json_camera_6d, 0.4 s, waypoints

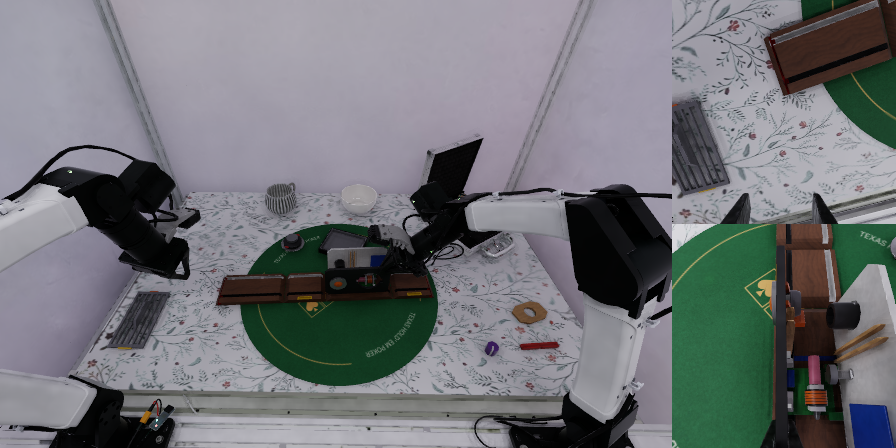R 110 108 733, -71 56 43, -5 -65 76, 6. L -314 96 625, 10 58 81, 96 17 -24, 36. Camera 655, 0 -76 -65
{"right": {"position": [0.110, 0.108, 0.733], "rotation": [-0.704, -0.516, -0.488, -0.052, -0.647, 0.760], "gripper": 0.006}, "left": {"position": [-0.314, 0.096, 0.625], "rotation": [0.272, -0.798, 0.538, 0.957, 0.166, -0.238], "gripper": 0.036}}

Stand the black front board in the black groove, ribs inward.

{"right": {"position": [0.117, 0.107, 0.737], "rotation": [-0.709, -0.518, -0.478, -0.040, -0.648, 0.761], "gripper": 0.000}, "left": {"position": [-0.315, 0.096, 0.625], "rotation": [0.272, -0.797, 0.539, 0.957, 0.166, -0.238], "gripper": 0.036}}
